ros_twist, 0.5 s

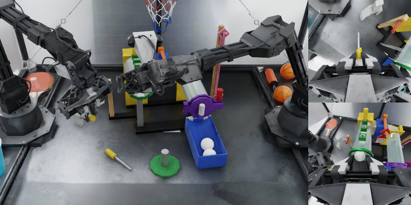R -44 58 220, 73 23 -64, 28 -96 -2, 41. L -112 201 156, 21 2 -98, 67 -73 13, 16. Camera -830 7 729, 81 1 -59, 1 -100 0

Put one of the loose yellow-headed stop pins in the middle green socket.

right_twist: {linear: {x: -0.006, y: -0.001, z: 0.001}, angular: {x: 0.00, y: 0.00, z: 0.00}}
right_gripper: {position: 0.045}
left_twist: {linear: {x: 0.072, y: -0.040, z: 0.099}, angular: {x: -0.31, y: 0.26, z: 0.26}}
left_gripper: {position: 0.000}
